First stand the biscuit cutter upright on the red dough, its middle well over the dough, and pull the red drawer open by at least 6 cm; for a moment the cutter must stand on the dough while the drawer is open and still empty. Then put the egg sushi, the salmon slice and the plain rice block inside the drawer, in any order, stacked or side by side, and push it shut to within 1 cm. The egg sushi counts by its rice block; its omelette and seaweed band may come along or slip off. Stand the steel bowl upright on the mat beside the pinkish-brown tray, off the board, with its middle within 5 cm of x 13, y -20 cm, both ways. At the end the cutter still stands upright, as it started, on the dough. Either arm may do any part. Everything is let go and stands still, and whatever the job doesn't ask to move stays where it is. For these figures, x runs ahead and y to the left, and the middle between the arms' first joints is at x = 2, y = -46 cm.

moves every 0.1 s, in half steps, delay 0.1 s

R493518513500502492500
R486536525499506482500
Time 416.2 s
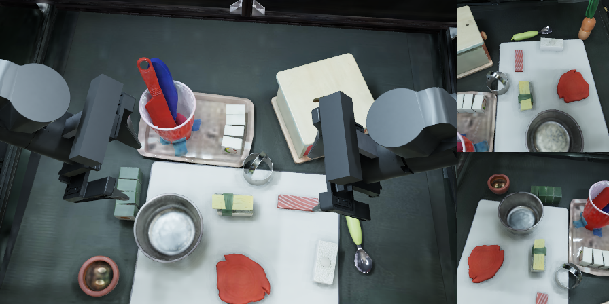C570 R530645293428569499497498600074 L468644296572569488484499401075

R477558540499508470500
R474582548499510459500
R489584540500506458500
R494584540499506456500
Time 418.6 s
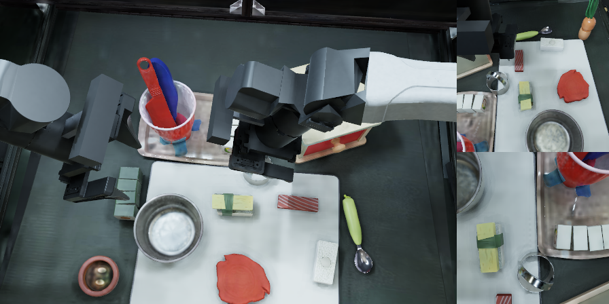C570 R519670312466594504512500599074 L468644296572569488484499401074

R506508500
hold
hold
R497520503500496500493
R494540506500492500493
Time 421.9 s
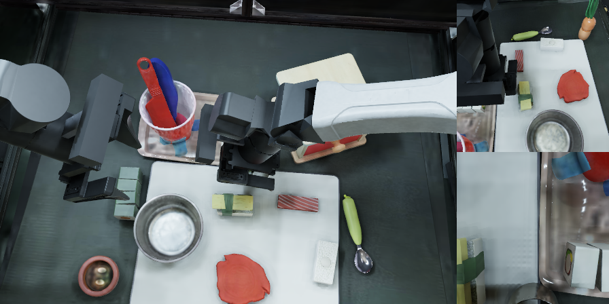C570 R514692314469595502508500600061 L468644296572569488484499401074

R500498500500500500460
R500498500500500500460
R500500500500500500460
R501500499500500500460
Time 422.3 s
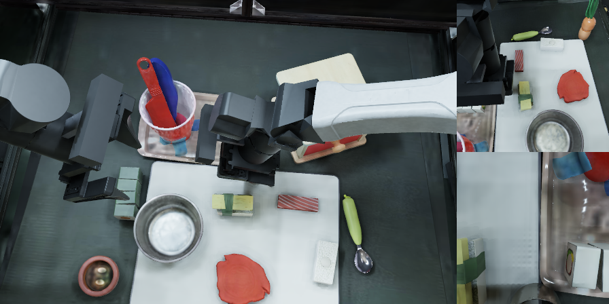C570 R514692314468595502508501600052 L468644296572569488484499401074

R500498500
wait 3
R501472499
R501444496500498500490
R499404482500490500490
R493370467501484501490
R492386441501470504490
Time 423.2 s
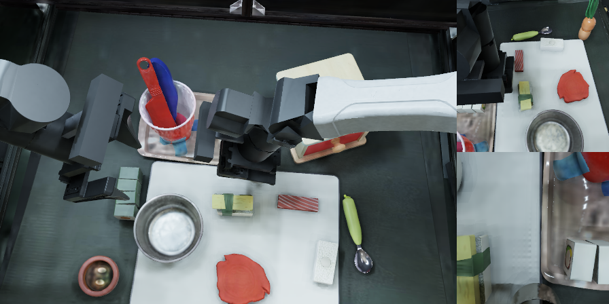C570 R513687313470595501507501600052 L468644296572569488484499401074

R499418422501460501490
R514456435501464496490
R511476432500462494490
R500482432500458500490
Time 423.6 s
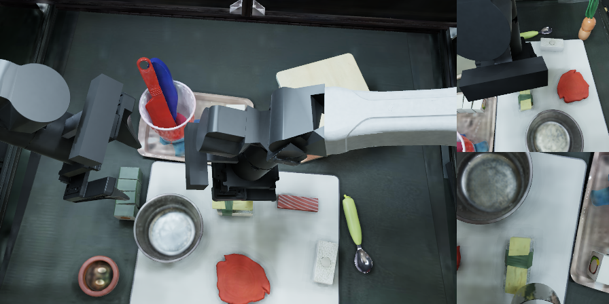C570 R511677301469595497490500600052 L468644296572569488484499401074

R493484448500466503490
R487492436500462503490
R485498428500458503490
R485498442500464503490
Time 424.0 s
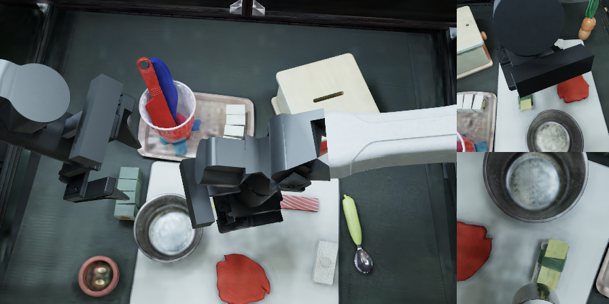C570 R511676292471595492473500596052 L468644296572569488484499401074

R486506435499460501490
R483508432500458503490
R482504445500466503490
R482508436500462503490
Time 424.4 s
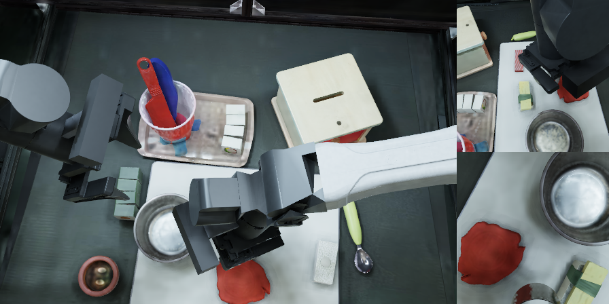C570 R510679281473595487456500590052 L468644296572569488484499401074

R480512435499460504490
R483508449499468504490
R485512453499470504490
R480512458499474504490
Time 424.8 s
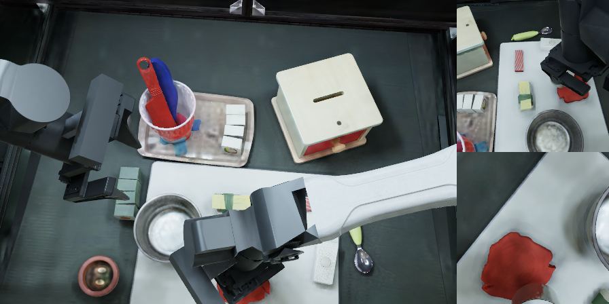C570 R509682271477596482441501581052 L468644296572569488484499401074

R476508465499478507490
R476510467499480507490
R479510473497482506490
R480508477497484506490
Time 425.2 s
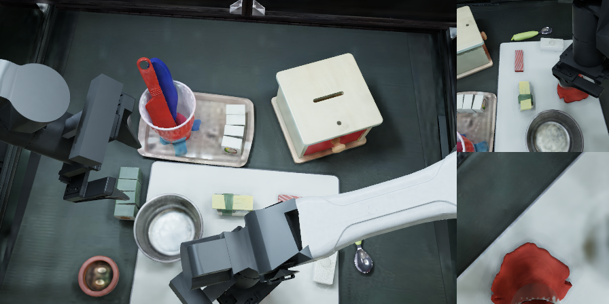C570 R508685266479596481434501575052 L468644296572569488484499401074

R480508480497486508490
R482500484497490508490
R483502486497492508490
R487510490499492504490
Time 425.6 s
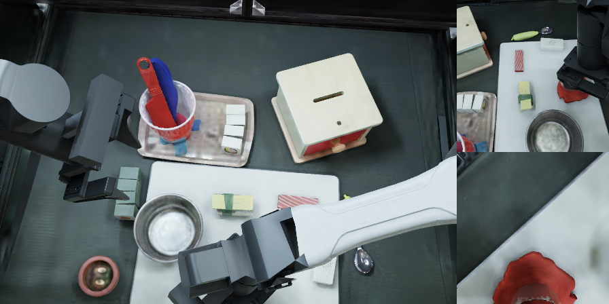C570 R507687264479596479431500572052 L468644296572569488484499401074

R490516490497492503490
R492520492499492501490
R494518492499494501490
R497514494499494501490
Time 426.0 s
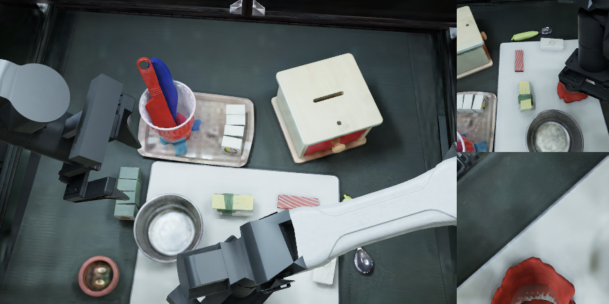C570 R506688264478595479430500572052 L468644296572569488484499401074

R497510494
R497506494
R496504496
R496504496
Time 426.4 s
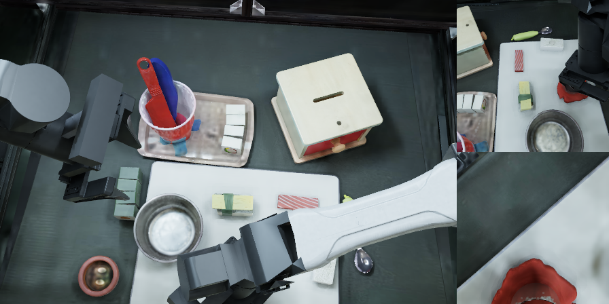C570 R506689263478595478430500571052 L468644296572569488484499401074

R497504497
R500504497
R501504499
hold
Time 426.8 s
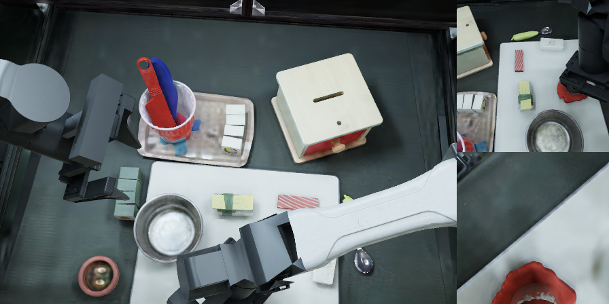C570 R505689263478595477428500570052 L468644296572569488484499401074

hold
hold
hold
R500500500501500499521
R500500500501500499521
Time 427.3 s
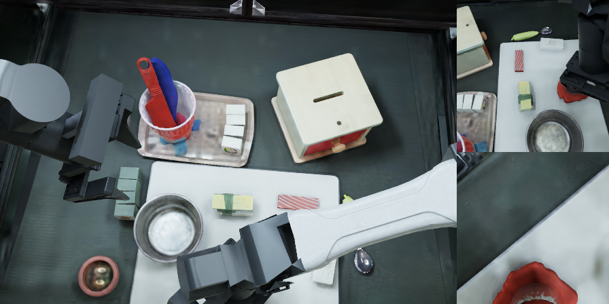C570 R505689263478595477428500570052 L468644296572569488484499401074

R500498500500500500521
hold
R500466503 L500508492503500506500
R501440501 L497518483504500510500
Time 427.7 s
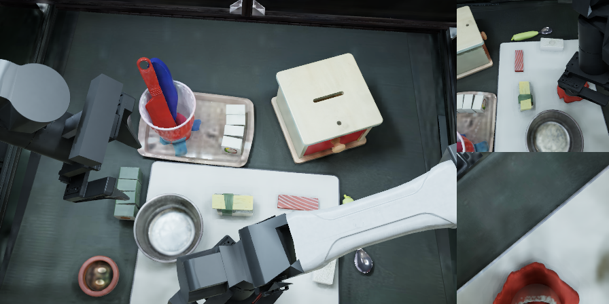C570 R506690263479595477428500569072 L468644296572569488484499401074

R504412507500498500500 L497528475507502516500
R508396511503496500500 L494540475508500523500
R520398517504494496500 L493546479510498524500
R542416537510486490500 L490550476511496528500
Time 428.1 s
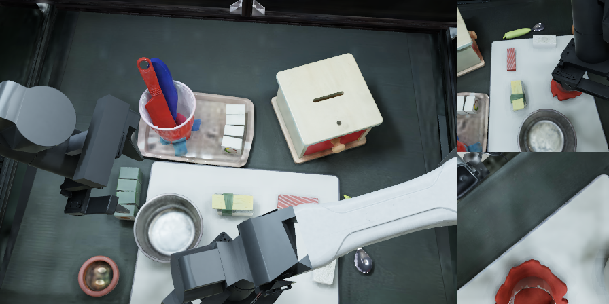C570 R504678262476594477427499568072 L468646291569571487481501402074

R562434554514478483500 L487552473514496528500
R569454558517476480500 L487546476513496527500
R572460572520472483500 L484552476514496528500
R569462581520466489500 L484554476517496531500
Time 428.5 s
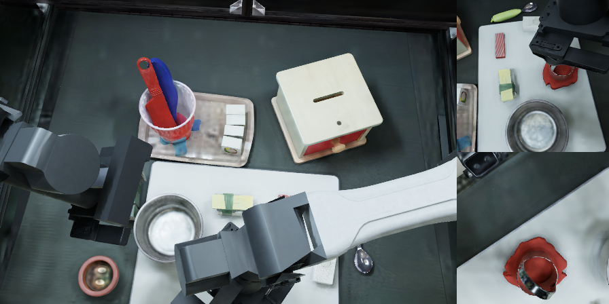C570 R510671267486597480420501560072 L468652285561579490479504402074

R558464569517470494500 L487546482516496527500
R562466574520468494500 L486546477517498525500
R559472576523466497500 L484546479517498525500
R552476567520470497500 L486538483516496521500
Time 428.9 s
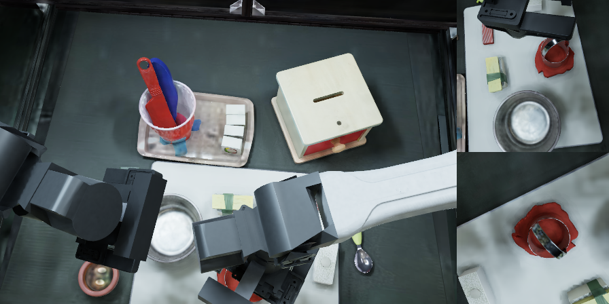C570 R518670275495599485412503548072 L467658280552585494477508403074

R554476574521468499500 L486542483514498523500
R551476576523466500500 L483542486517498523500
R545476568520470503500 L487534490514498520500
R544474569521468504500 L489534489514498520500
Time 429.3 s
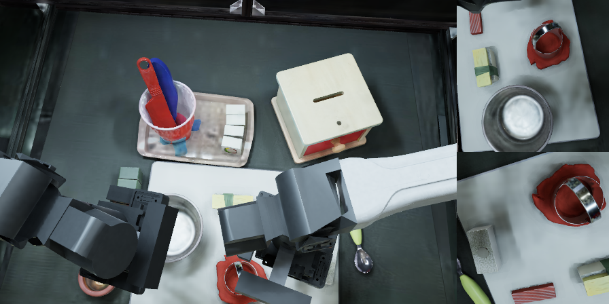C570 R528670284503600494406505533072 L467662275544590499475511404074

R545476574523464506500 L487532490514498520500
R539478565520470506500 L489528494513498516500
R539478571524468507500 L487528493513498516500
R538480575525466509500 L486528494513498516500
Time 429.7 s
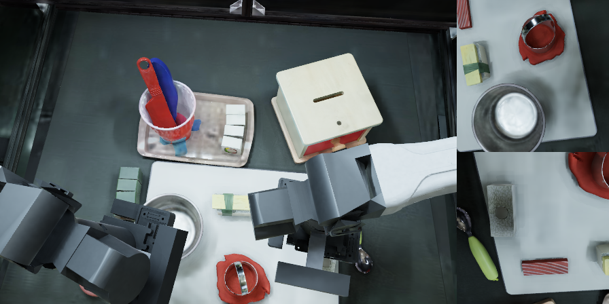C570 R536670293505600502402505518072 L466665272539592502474514405074

R534482565523470509500 L489524497511498514500
R534480568523468509500 L490526496511500514500
R527480567521468513500 L489524497511500514500
R524482558520472511500 L490522499511498511500
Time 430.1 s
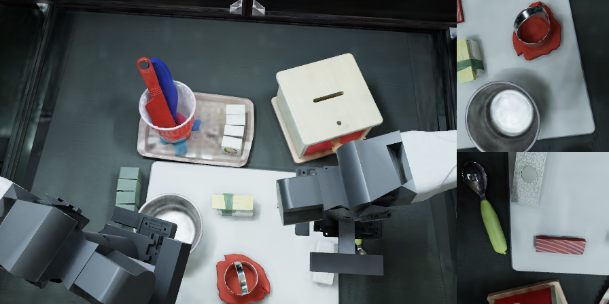C570 R543670301505599512400504503072 L466667271535593505472515405074

R521480555518476510500 L490522499510498510500
R513480547517478511500 L489522500510498510500
R513486544516480510500 L490520501510498510500
R514484540514484511500 L493518501508498508500
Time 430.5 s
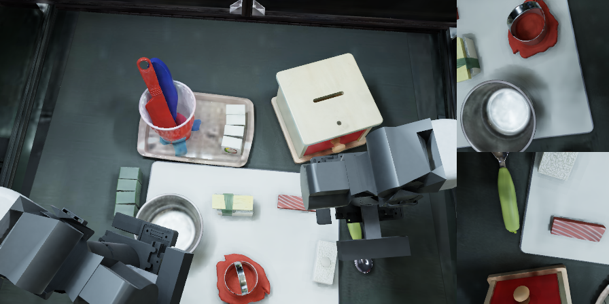C570 R548670308502598519400503491072 L465669269533594507471517406074

R511484534513486510500 L493514504508498508500
R507484530511488511500 L493514507507498507500
R506484525510490510500 L493512507507498507500
R507486527508492508500 L493514507507498507500
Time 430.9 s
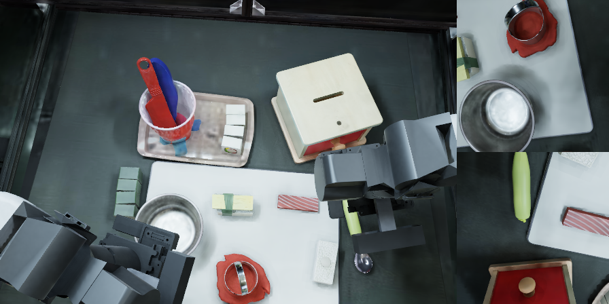C570 R550670312499597523401503484072 L465669269533594508471518406074

R508484525508492508500 L494512506506498506500
R510486527510494507500 L496508504
R507486521508496508500
R503486517507498507500
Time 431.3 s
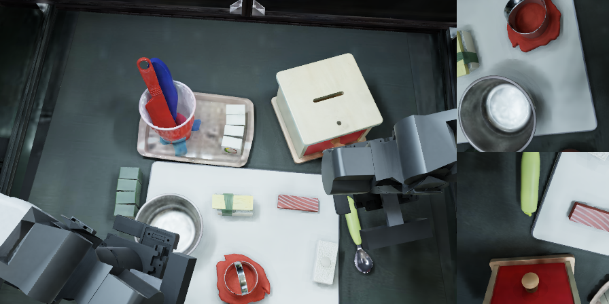C570 R552670314497597525402502480072 L464671270530595510472519406074

R501486513506500508500
R501486513506500508500
R501486513504500507500
R503486511504502507500
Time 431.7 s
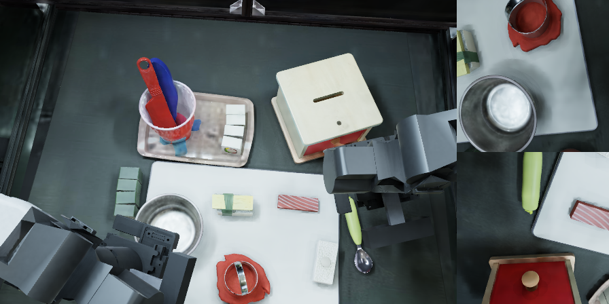C570 R552670314496597525402502478072 L464671270530595511472519406074

R501488510503502506500
R501492504
R501498504
hold
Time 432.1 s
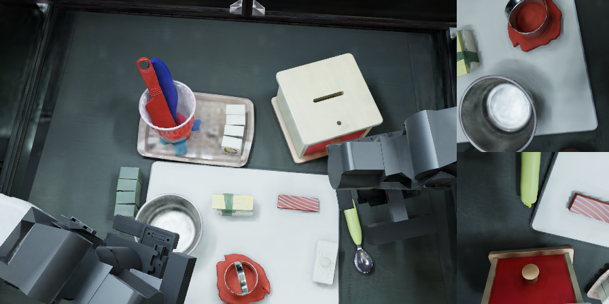C570 R552668315493596527402499479072 L464671270530595511472519406074

hold
hold
hold
hold
R501510501496492499473 L507516501499502501462
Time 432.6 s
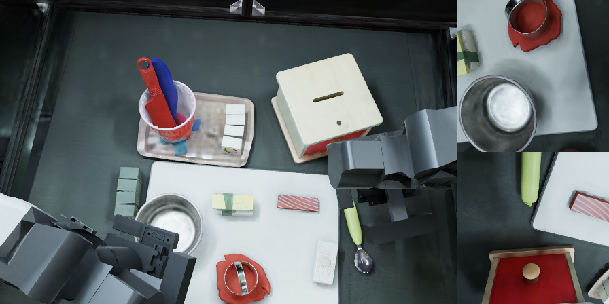C570 R552668316494596527402499479072 L464671270530595511472519406074

R504520504492486497473 L513532504500502500462
R506542508489482497486 L520554506500500500476
R500558506486480497507 L521566507
R492550500487482499500 L524556507499500501509
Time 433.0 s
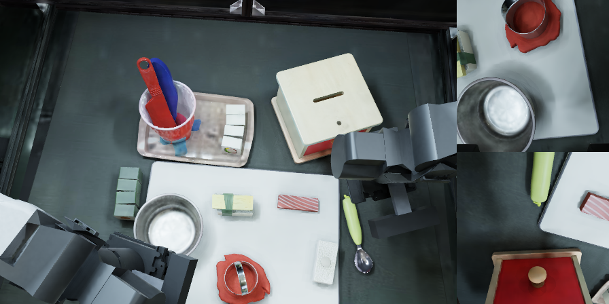C570 R554672318495597525403501475046 L465674270530595511472519406034

R483544497490486501500 L524550507
R476536496494490506500 L524542504
R480538497496494504500 L520540503
R484538499 L516542501
